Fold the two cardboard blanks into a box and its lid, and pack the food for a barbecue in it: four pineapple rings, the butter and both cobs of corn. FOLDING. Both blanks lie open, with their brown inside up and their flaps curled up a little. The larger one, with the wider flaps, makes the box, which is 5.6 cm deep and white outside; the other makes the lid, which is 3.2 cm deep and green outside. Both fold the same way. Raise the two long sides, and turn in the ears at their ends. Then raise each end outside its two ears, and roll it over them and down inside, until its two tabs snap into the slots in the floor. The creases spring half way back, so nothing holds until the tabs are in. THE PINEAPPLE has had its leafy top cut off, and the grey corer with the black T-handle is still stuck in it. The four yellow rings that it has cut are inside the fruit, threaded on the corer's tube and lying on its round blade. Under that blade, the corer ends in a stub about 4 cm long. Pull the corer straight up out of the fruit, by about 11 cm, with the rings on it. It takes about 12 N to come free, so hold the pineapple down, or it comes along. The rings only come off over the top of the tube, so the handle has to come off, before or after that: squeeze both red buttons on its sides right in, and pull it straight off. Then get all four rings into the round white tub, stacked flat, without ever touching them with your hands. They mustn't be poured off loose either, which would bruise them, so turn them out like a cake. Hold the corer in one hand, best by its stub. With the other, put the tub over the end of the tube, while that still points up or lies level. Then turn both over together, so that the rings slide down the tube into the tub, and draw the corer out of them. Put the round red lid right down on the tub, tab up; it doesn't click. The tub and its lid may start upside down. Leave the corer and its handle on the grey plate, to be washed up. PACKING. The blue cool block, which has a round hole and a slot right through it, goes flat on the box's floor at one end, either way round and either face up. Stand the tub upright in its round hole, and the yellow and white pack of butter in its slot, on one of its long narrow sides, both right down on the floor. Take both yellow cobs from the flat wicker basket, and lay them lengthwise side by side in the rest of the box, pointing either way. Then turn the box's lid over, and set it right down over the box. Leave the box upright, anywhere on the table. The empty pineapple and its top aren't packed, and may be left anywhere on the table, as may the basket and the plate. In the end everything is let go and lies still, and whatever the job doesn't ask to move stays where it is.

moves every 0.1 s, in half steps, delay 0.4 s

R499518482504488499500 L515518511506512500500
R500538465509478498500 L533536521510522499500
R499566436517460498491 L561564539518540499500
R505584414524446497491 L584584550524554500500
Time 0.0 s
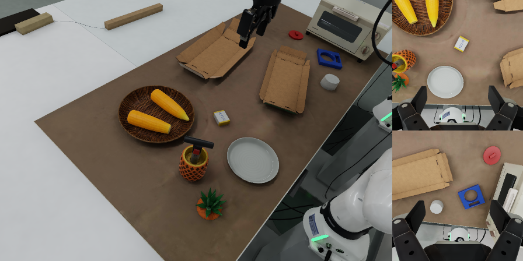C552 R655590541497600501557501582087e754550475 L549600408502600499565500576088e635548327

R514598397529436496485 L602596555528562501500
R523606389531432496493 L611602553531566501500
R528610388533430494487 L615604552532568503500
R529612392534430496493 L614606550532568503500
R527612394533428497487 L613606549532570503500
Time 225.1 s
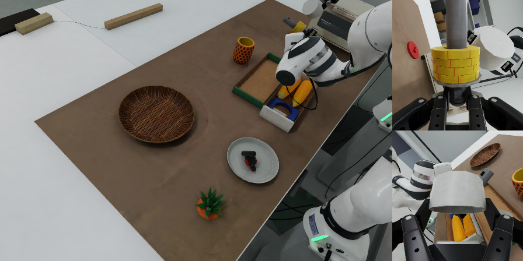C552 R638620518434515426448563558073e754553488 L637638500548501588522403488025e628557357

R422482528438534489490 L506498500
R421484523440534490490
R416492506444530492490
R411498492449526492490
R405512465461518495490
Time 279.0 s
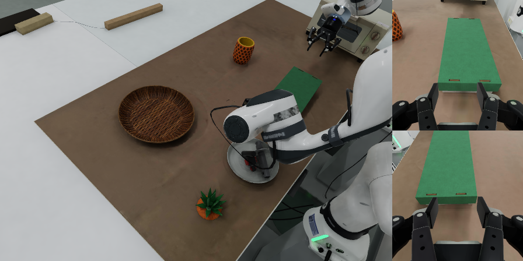C552 R653657495450552431420504561056e758550478 L586660407554548569579497439059e633548326

hold
hold
hold
hold
hold
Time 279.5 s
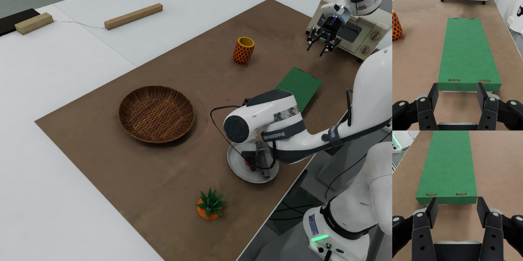C552 R652657495450552431420504560056e758550478 L586660407554548569579497439059e633548326

hold
hold
hold
hold
hold
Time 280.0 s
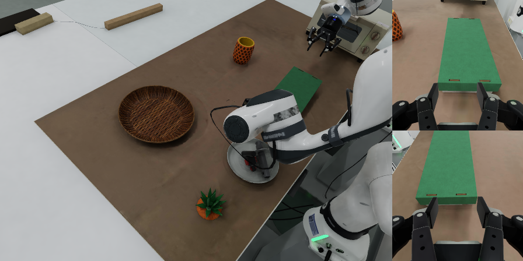C552 R652657495450552431420504560056e758550478 L586660407554548569579497439059e633548326

done
